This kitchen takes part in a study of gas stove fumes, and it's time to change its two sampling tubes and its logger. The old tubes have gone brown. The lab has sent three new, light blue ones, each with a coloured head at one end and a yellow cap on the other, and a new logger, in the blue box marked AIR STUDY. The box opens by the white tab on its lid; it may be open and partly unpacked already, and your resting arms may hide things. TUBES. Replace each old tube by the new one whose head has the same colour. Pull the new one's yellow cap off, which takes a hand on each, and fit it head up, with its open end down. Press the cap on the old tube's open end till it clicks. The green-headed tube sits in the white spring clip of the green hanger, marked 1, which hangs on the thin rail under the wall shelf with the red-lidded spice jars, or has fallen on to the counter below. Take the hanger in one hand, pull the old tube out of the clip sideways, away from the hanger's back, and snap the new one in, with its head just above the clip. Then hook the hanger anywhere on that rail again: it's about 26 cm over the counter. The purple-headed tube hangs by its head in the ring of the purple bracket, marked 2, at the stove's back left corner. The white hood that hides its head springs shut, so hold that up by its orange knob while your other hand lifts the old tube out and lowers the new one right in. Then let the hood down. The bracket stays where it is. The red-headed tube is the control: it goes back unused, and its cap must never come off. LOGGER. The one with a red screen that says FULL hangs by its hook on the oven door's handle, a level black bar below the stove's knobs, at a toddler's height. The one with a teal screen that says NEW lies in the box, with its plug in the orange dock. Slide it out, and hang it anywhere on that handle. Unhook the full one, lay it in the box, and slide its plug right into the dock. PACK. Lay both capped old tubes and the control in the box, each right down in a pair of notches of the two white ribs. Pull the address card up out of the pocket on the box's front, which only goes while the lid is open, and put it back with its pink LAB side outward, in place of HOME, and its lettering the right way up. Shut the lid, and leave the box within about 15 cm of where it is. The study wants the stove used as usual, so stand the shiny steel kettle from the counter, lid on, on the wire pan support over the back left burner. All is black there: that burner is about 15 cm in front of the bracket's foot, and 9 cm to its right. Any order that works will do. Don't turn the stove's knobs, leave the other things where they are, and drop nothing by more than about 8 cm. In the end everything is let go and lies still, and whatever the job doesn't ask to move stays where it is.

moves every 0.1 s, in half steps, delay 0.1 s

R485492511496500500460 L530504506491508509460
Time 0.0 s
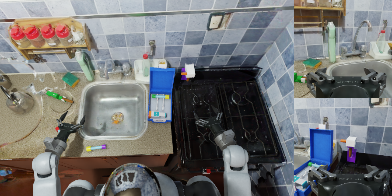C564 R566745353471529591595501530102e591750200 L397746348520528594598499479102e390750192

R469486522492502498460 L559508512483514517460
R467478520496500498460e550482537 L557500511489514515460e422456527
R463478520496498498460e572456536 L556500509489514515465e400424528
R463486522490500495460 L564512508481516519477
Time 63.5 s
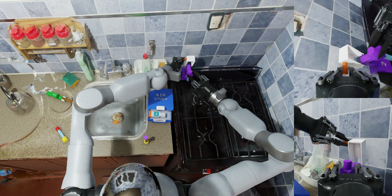C564 R555748411440504580580500560041e623694280 L548736427556542571502586448016e431676327

hold
hold
R519498477
R537496452
R550498439
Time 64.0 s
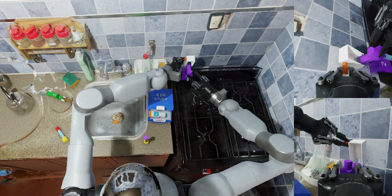C564 R560748405440504580580499560041e625694275 L548736427556542571502586448016e431676327

R528498462
R511498457498496500500e513508451
R502498438498492498500e516510439 Le494516504
R512500429498494500500 Le492518504
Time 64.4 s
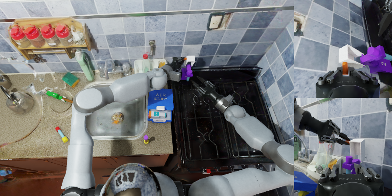C564 R562748397438505578578499562041e627694266 L548736427556542571501586449016e431676328

R496502428496490498500 L499502482
R484502427496486498500 L500504462
R480500429496486498500 L501508450
R489504455498492498500 L502508466
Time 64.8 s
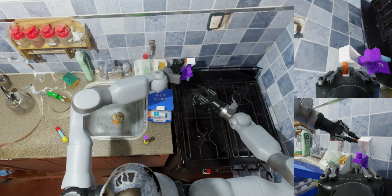C564 R560749382431509572572499569041e629694255 L548737421556541572502586449016e428678328

R489500455498492498500 L502514470
R482502439496488498500 L500520468
R482502429496488498500 L500524460
R489500457498492498500 L499516476
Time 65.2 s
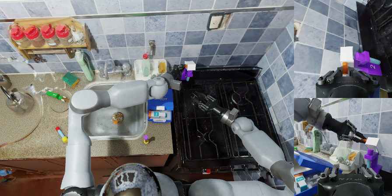C564 R557750371426512567567499574041e630693247 L549741414556542571501585448016e426679328

R487500457498492500500 L499518482
R477502443498490498500 L499520486
R476506428498488498500 L499532478
R485502455498492500500 L499512490e506496500
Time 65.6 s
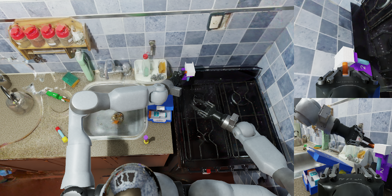C564 R553751360422514561561499579041e630693241 L549748409556543571501585447016e426681328

R480504459498494500500 L500496500e508482498
R469506444500492500500 L500494504
R464506432498492500500 L498494504
R476504458e499484484 L498494504
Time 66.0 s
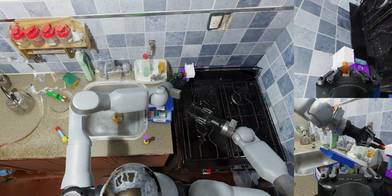C564 R548752350419515557557499582041e629692236 L549748408556542571502585448016e426680328

R472504462500496502500e498484494 L500494504
R459508451502494502500 L500494504
R452512439500494504500 L500494504
R470506462 L500494504e506486498
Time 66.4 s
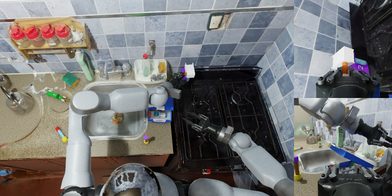C564 R541753341417514554555499584041e629690233 L549748408556542571502585448016e426680328

R468506464500498502500 L500494504e506486498
R457508457502498502500 L500496502
R443512444502496506500 L500496502
R464506466 L500496502
